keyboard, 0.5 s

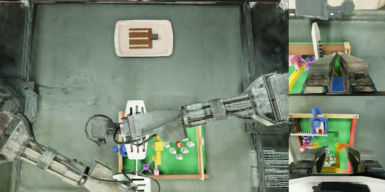R -4 705 26, 1 100 0, -3 0 100, 37. L -44 799 -124, 0 100 0, -100 0 -2, 0. Camera 858, 2 98 18, 100 -2 0

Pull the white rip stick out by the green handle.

R> f13 s1
